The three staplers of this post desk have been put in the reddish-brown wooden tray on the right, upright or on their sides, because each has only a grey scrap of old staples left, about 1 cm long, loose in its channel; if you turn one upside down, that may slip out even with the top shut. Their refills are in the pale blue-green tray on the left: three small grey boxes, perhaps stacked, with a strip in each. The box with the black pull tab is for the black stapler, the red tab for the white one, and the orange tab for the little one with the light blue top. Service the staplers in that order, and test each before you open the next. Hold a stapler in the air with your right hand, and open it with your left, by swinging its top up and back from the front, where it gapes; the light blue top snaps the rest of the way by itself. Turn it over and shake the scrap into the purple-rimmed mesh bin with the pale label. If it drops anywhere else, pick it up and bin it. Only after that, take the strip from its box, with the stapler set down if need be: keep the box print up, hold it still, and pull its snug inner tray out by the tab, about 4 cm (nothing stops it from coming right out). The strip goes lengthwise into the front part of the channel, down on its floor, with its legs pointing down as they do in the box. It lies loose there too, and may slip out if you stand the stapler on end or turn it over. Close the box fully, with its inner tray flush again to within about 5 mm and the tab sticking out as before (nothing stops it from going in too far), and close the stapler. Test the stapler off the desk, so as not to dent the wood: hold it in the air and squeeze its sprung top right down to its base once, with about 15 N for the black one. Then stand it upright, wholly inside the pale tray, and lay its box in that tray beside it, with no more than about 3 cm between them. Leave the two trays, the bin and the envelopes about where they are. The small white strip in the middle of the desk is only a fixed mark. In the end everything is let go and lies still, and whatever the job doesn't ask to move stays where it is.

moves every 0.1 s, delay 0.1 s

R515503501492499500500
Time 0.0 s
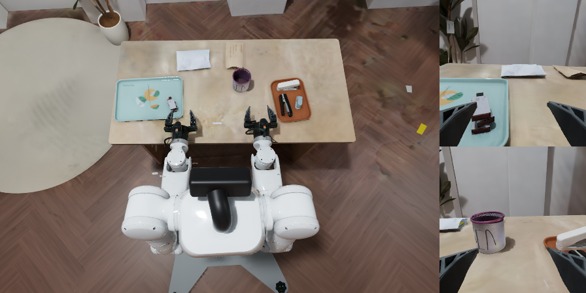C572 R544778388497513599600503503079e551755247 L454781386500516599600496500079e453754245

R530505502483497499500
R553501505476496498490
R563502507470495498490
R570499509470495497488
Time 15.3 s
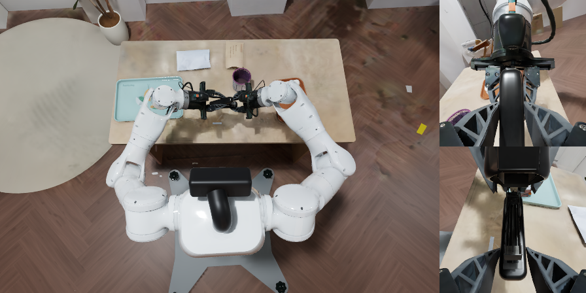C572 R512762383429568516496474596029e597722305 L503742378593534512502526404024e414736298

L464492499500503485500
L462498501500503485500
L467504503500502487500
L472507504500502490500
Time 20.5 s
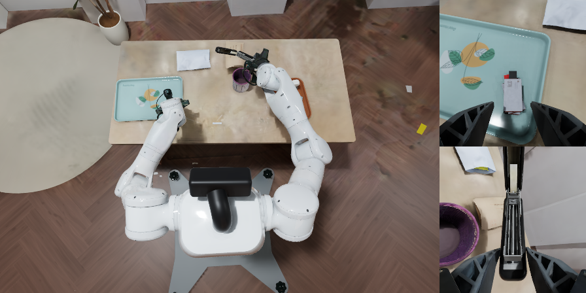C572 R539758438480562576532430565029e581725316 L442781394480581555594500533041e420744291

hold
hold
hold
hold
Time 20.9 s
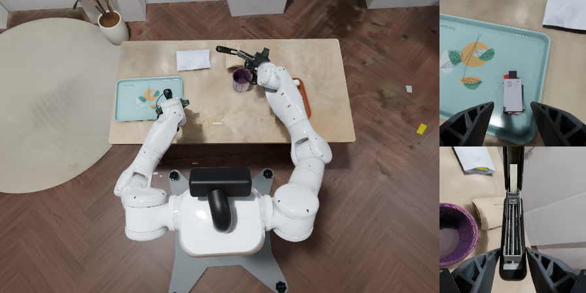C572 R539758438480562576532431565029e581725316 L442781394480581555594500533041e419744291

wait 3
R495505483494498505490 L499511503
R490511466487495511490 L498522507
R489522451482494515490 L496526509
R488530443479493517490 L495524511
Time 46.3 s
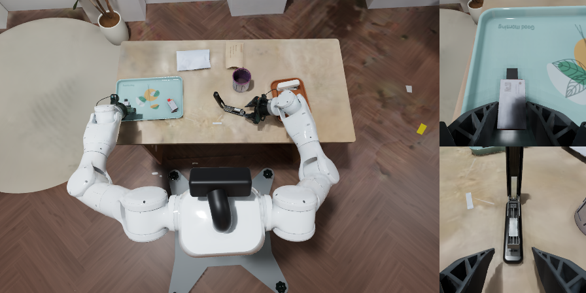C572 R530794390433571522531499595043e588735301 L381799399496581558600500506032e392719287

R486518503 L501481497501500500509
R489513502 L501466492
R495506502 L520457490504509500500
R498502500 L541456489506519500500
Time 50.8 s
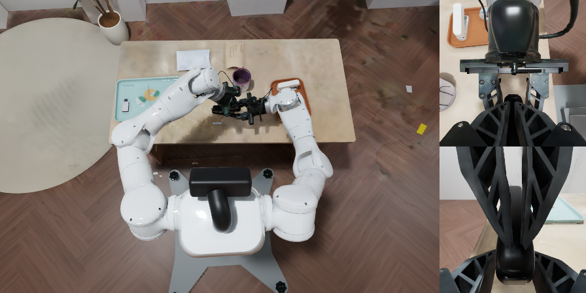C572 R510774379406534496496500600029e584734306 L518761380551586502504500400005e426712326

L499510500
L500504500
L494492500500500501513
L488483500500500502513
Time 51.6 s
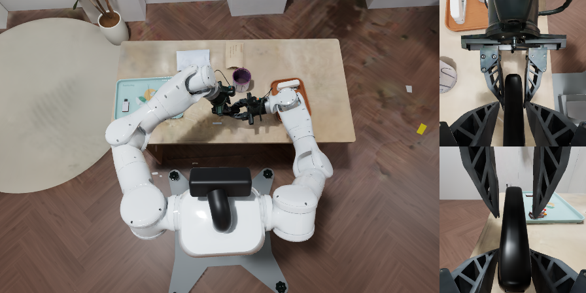C572 R510774379406534496496500600029e584734306 L508761380543590501503500400032e422707326

L484517499500500504508
L500524500
L507523498
L505517499
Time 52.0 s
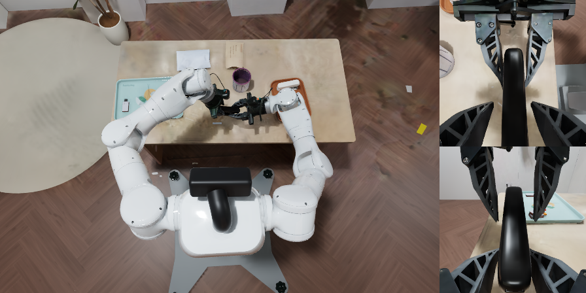C572 R510774379406534496496500600029e584734306 L503768380539592501503500400042e420708325

L503509500500500500475
L501505499500500500475
L501502500500500500485
L501502500500500501489
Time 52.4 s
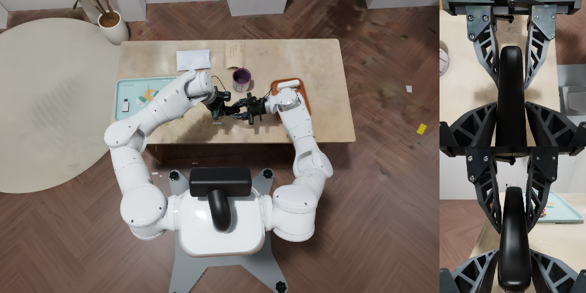C572 R510774379406534497497500600029e584734306 L504770379539592501503500400029e421709325

L500502500500500501489
L500501500500500500489
hold
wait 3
R500500500500500500516
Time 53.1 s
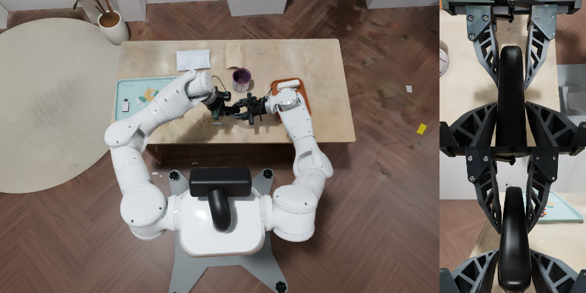C572 R510774379406534497496500600029e584734306 L504770379539592501503500400029e421709325

R500499500500500500516
R514496501501500500509
R528492502
R529489504493505502519e517488499 L497499501501497499490
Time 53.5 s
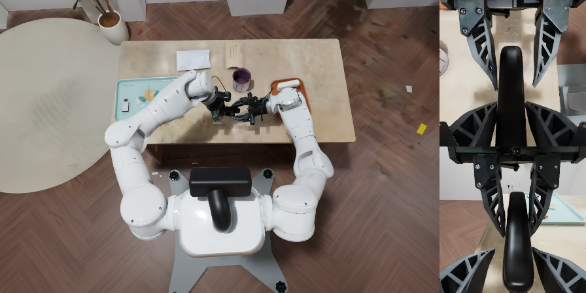C572 R515771379406533495495499600042e585733305 L504770379539592501503500400029e420710324

R519488503485508506520e514490498 L494497502501494498490
R504493500473512511522 L489495503501489496490
R493492501463516516512 L486492504502486494490
R486492503456519520506 L483492504502484492490
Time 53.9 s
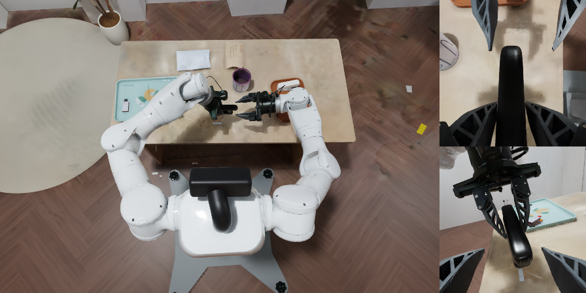C572 R517765380402519501507529595068e588732303 L500769381542590508515502401029e417712321

R483490506453521522500 L482491504502482492490
R481493508452521523500 L481491504502482492490e480516474
R481495509453521523500 L482490503502482491490e477504477
R482499510456520521500 L482491504502483493490
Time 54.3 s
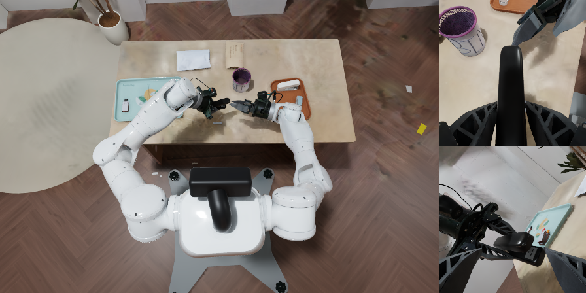C572 R509760385405495532509591541071e581744291 L492765384549583525544501410029e408718311

R483500509460518520500 L482493503503485494490
R483500512468515517500e468518475 L487495501502489495490
R481500513473512514500e481509485 L490497500501491496490e491501488
R474504513485505506500 L495497501501496498490
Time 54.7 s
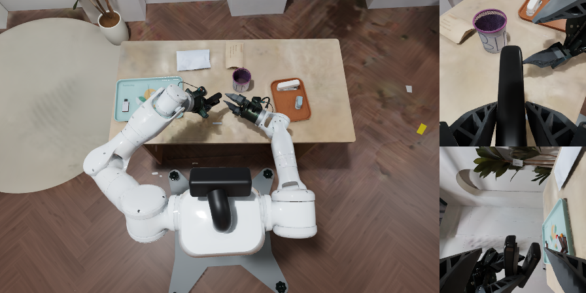C572 R503759390415493552492600500071e568753281 L487763385549579536558500419029e402719305

R468502514496500501500 L499499499
R482501511500500499487 L501499499
R493502503500500499487e504498505 Le498494502
R500505500499500499492e507498501 Le498495502
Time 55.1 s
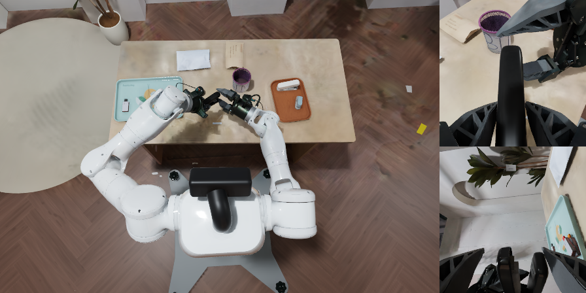C572 R494759395417494555488599493063e563753284 L486763385549579537560500420029e401718304

R500504499
R501503499
R501503499
R501503500500500500485
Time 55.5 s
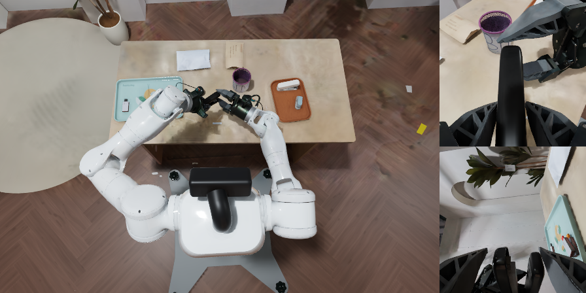C572 R494759395416495555489599492059e565753284 L486762385549579537560500420029e400717304

R500503500500500500486
R500504499500500500478
R499505499500500500481e510497503 Le495487504
R499505499500500500474e512496503 Le494484505
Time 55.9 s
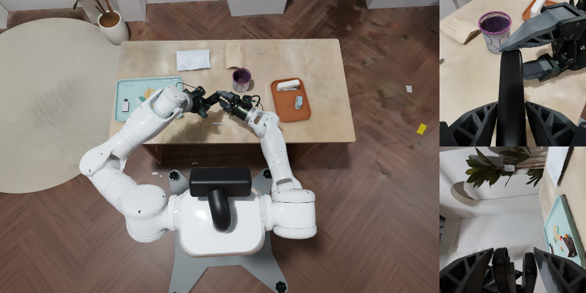C572 R495761394417495555489599492039e565753284 L486762385550578537560499420029e400716304

R498504499500499500480
R499502500500500500486
R499502500500500500486
R499501500500500500486
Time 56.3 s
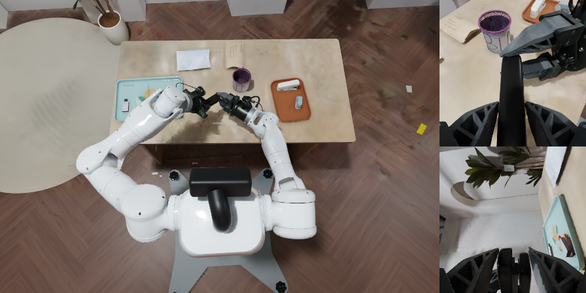C572 R494762394417495555489599492033e568752285 L486763385549579537560500420029e399714305

hold
hold
hold
hold
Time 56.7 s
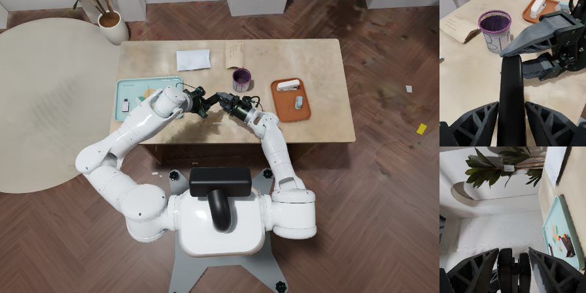C572 R494762394417495555489599492033e568752285 L486763385549579537560500420029e399713305

hold
hold
R500501499500500500514
R500500499
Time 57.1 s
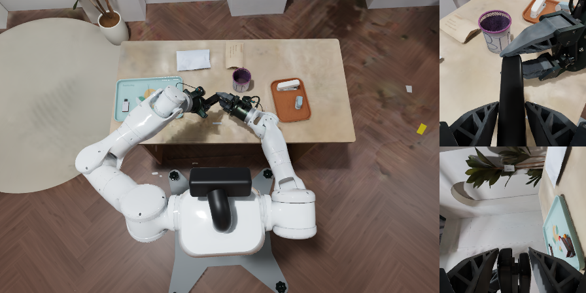C572 R494762394417495555489599492035e568752285 L486763385549579537560500420029e399713305

R500498500500500500508
R501497500 Le497489504
R501496500500500499514e510497502 Le496486505
R501495500500500500514e511496502
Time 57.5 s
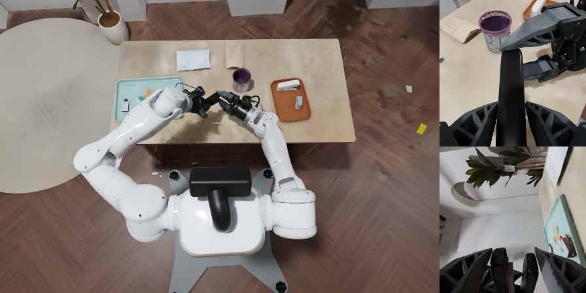C572 R494761395417495555489599492051e568752285 L486762385550579537560500420029e398711305

R516499490500500499511
R532499481500500499505 L499502498
R553510492496507483500 L483506502500494500490e490488494
R564517508494513469500 L466510506501489499490e484487486
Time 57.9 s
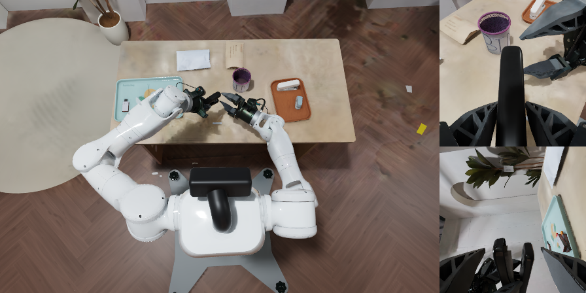C572 R503763391418501557494599490064e576750281 L485762385550578538561500421029e397710305

R567512520494516462500 L446516510501485499490
R564515526492517458500 L437518510501482498490
R561512528492517457500 L430520512502479498490
R560511529493516458500 L431520512502479498490
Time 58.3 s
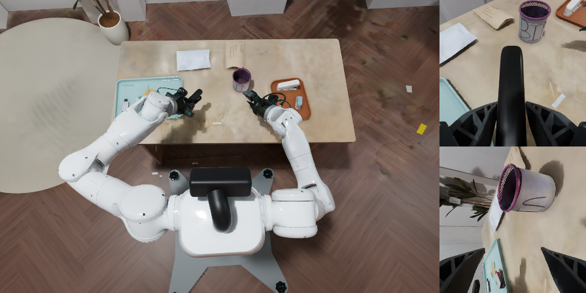C572 R531773399449551570546584472065e587745281 L464767390542576550577500436029e390706296

R558513529492516458500 L431521511502479499490
R559515530492517458500 L430520511502479499490
R555515530491516459500 L430520511502479499490
R555517528490516459500 L429520511503479499490
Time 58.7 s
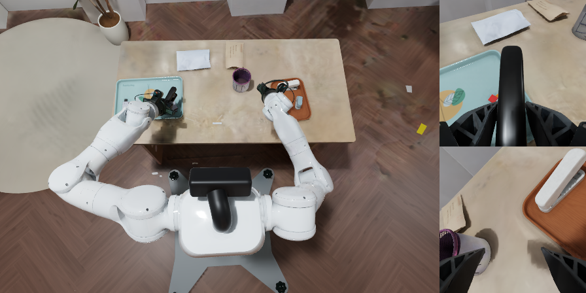C572 R558781410509574567576539447065e584740296 L437775395527572563592500461029e386705287

R542512523493513468500 L429520511503479500490
R529510516495509478500e470491528 L428520510502479500490e500509492
R515505508497504489500 L431519511503480500490e503512496
R502502502 L433521511503480500490
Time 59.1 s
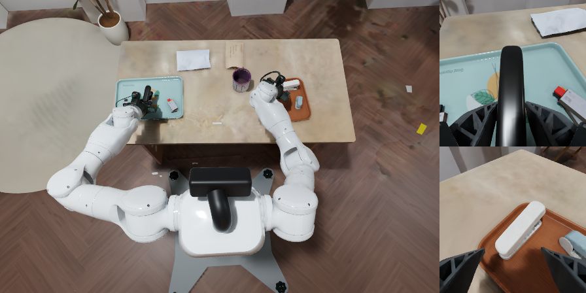C572 R574786418549567556574501433065e573736311 L409782400509569572599500488029e385706284

R500498502 L454527506501486500490
R499498502 L472531503501491500490
R499499501 L488530501500496500490
L494526498
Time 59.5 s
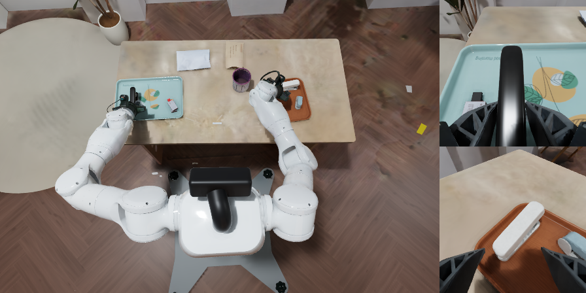C572 R575786418551567555574499432065e571736312 L393792402496567574600500505029e388712285

L497517499
L498512499
L498506500
L498505498
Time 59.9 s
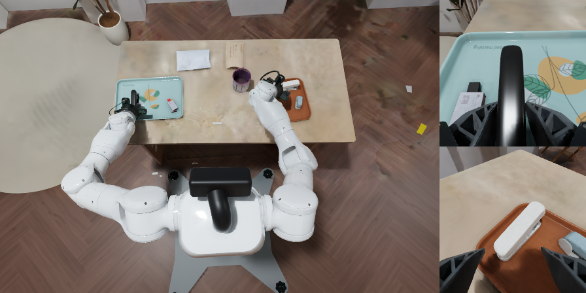C572 R574786419550567555574500433065e571736312 L393798403496567574600500505029e390715287

L498505497
L498505497
L498505497
L499504497
L499504497
L499505497
L498505497
R505512505 L499503497499499500514
R510525510 L499501497499499500512
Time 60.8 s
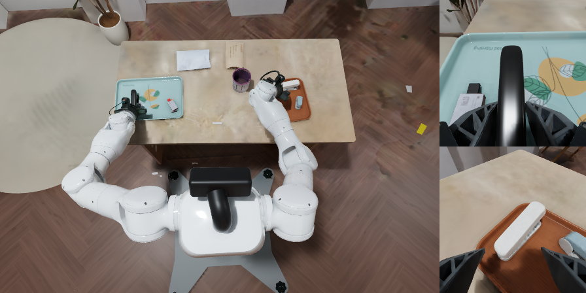C572 R575787420550567556574501433065e570735312 L393798403496567574600500506031e389715286

R512529511 L499497492500500500508
R512525511 L498491488
R511517511 L498477481
R510513509 L500464478
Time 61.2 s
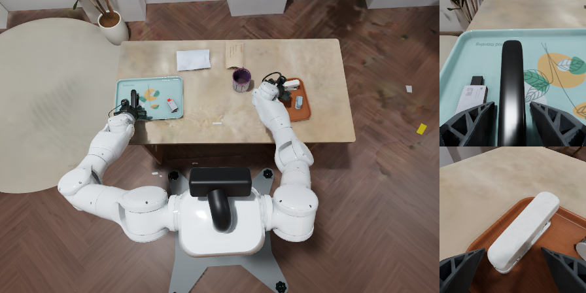C572 R579798424550567555574500433065e568734315 L393795398496567574600500506040e387711283

R507507500498498502500 L500465482
R505502490495496504500 L502474486
R507500486492494506490 L501486493
R507500486490493508490 L499495498
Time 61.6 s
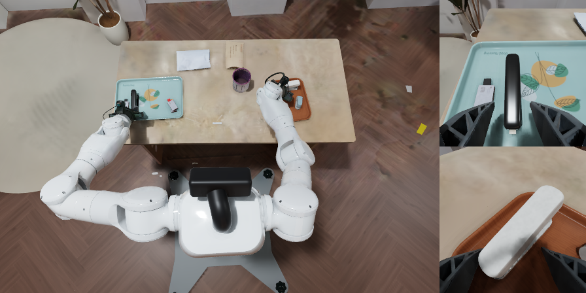C572 R581800422542574553578500438061e571732315 L393784392496567574600500505040e383703277

R510499487490493508487
R511498488490493508492
R513498490490494506490
R514497492491495505494
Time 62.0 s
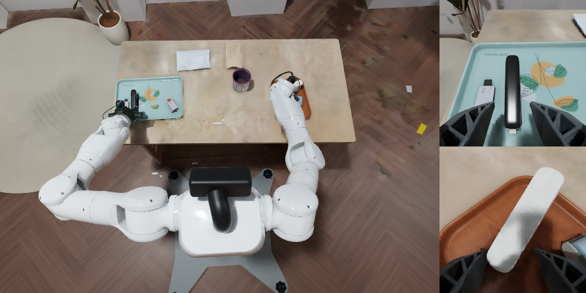C572 R583800417529584545584500446048e577731314 L393784392496567574600500505040e382702276

R505494497490497506500
R499490501489500507500
R496491504494501504500
R499496503
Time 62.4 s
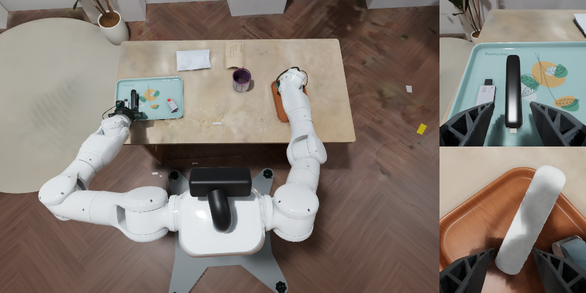C572 R585797416520592533586500449044e577726318 L393784392496567574600500506040e382702276

hold
hold
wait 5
R502501502501511499500
R504503503502523499500
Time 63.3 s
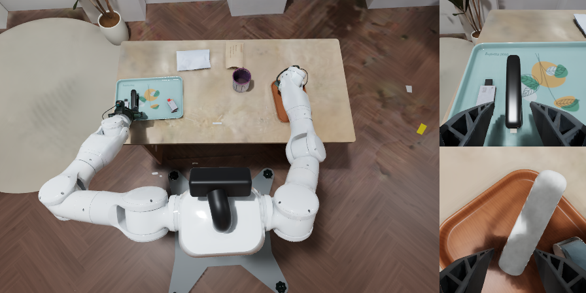C572 R585797416521592532584499446044e575724320 L393784392496567574600500506040e382702276

R500506503502521500500
R502507503501515500500
R503504501500507500474
R500501501500502500474
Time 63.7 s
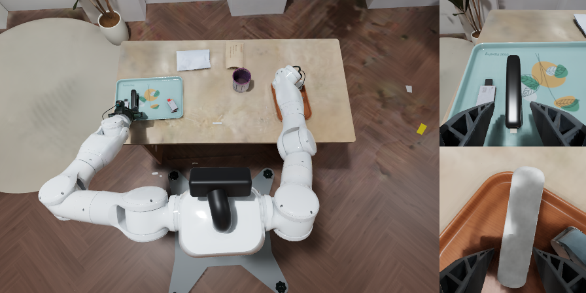C572 R586799418530591528568500426038e568722324 L393784392496567574600500506040e382702276

R500500500500500500485
R500500500500500500488
R500500500500500500488
R501501499500500500488
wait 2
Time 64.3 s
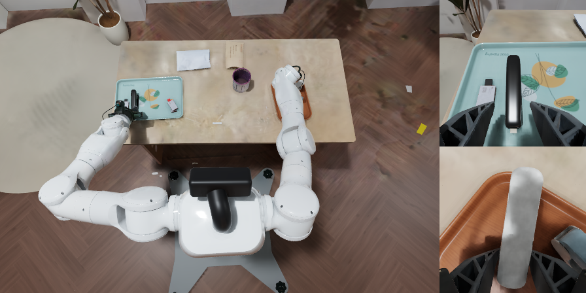C572 R586799418530591528567500426030e567722325 L393784392496567574600500506040e382702276

hold
hold
R499488499
R498475499
R472477488501507501490
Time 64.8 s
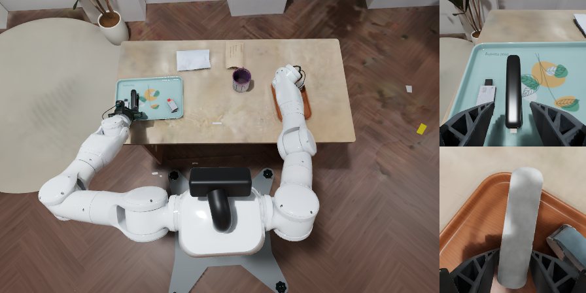C572 R586795417531591527567499426030e567724323 L393784392496567574600500506040e382702276

R447487475501513501490
R429498468501513501490
R429499468501514501490
R430500467501514501490
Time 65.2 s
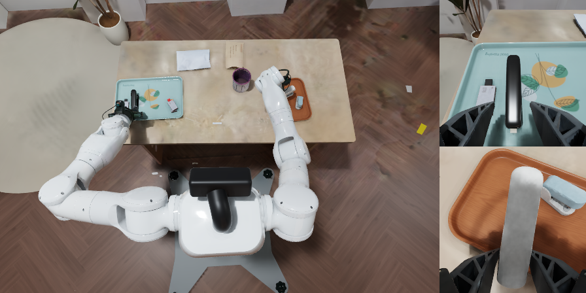C572 R566792406534592520550500414030e566729319 L393784392496567574600500506040e382702276

R441497467500513496490
R440497462500515495490e502437536
R436499455499517495490e480443534
R442500459500517494490e466457527
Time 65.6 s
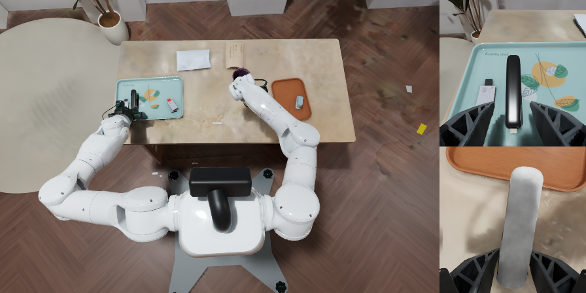C572 R536793390534593510528500404030e566716328 L393784392496567574600500506040e382702276

R447500468501513494490
R469511485501506497490
R486521495501502499490
R498521498
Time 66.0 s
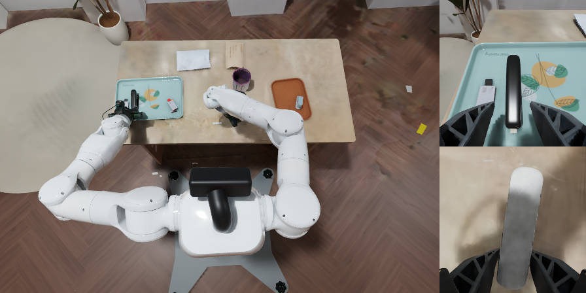C572 R522795382540592507516500401030e556708333 L393784392496567574600500506040e382702276

R498515498e491502500
R499506501e495497501
R501500502
hold
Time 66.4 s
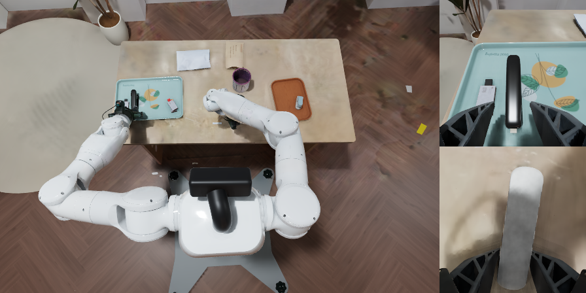C572 R521800381540592506515500401030e553710332 L393784392496567574600500506040e382702276

hold
hold
R500500501500499499515
R500500501500500499515
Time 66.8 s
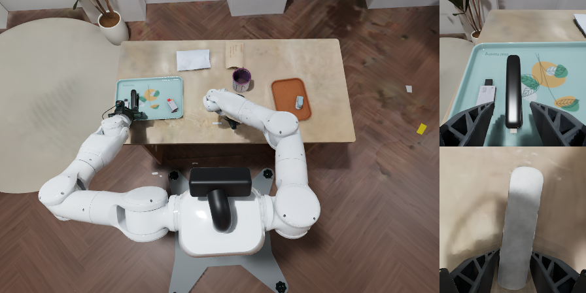C572 R522800381540591507516500401032e554709333 L393784392496567574600500506040e382702276

R496483500500500500511
R493466499
R497447503502490499500
R503439503502480498500
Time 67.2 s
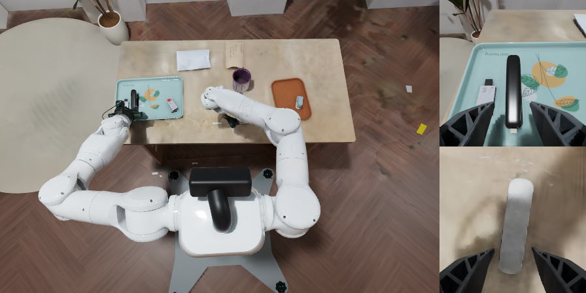C572 R520791380540591507518500402043e556704334 L393784392496567574600500506040e382702276

R510448503503466496500
R515462504504457494500
R516477500504454494500
R515482500505454495500
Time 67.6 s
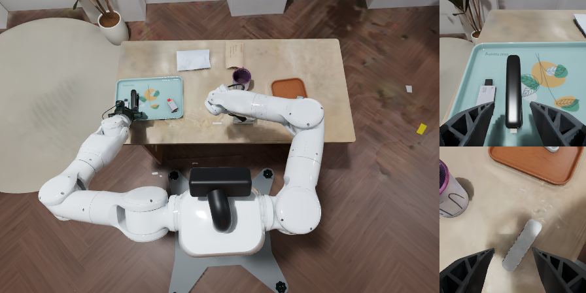C572 R524773382536588532564502423043e569688334 L393784392496567574600500506040e382702276

R516489498505455496500e547474480
R516493498505455496500e549478474
R519498498505455496500
R518502497505456497500
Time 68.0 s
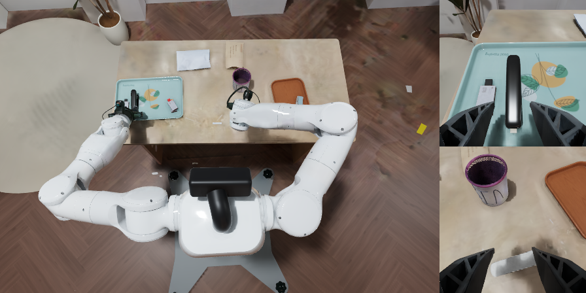C572 R529769384509582556598502482043e589680325 L393784392496567574600500506040e382702276

R520504497505457499500
R520506497505457502500e544504452
R521509499504460502500e533509459
R518509500501478501500
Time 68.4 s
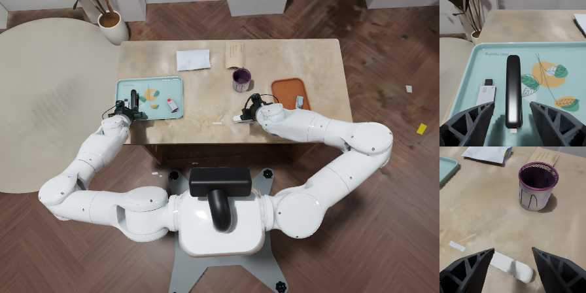C572 R533769383468577556587501548043e607679309 L393784392496567574600500506040e382702276

R516509502502478501500
R509506500502480501500
R520514503502476501500
R515518501504461504500
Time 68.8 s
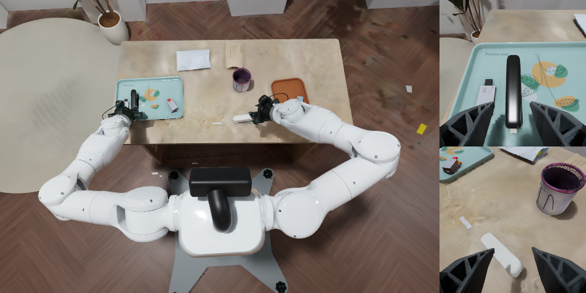C572 R536772382448574543565502576043e610681305 L393784392496567574600500506040e382702276

R525532502503457503500
R524538503502458503500
R519532505502469502500e467538534
R514525506502479500500e472536522
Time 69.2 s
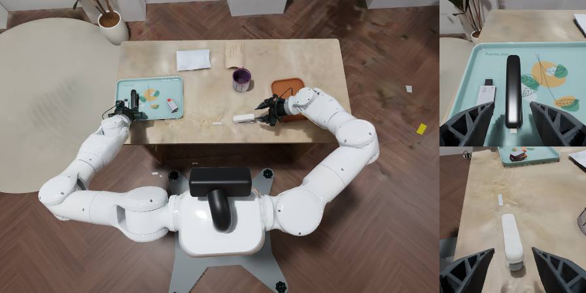C572 R543784381426567503505501600043e600689316 L393784392496567574600500506040e382702276

R506512505501491501500
R501504505
R500500502
hold
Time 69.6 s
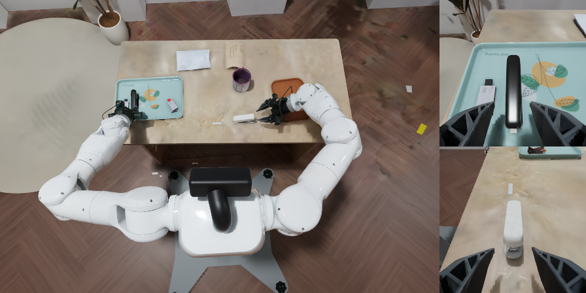C572 R545787381426567497496500600043e595696320 L393784392496567574600500506040e382702276

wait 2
R494512501
R489525500
R484530497
R483528498
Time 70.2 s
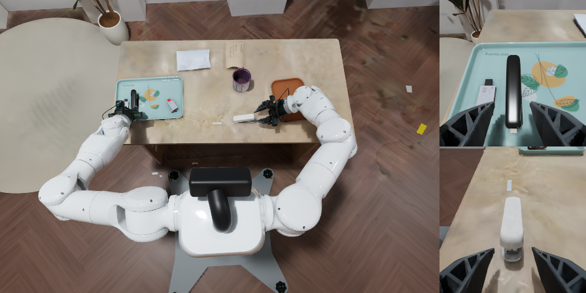C572 R541795381426567498497500600043e591700322 L393784392496567574600500506040e382702276

R485519499
R489512499
R495505501500501499474
R498502500500501499474
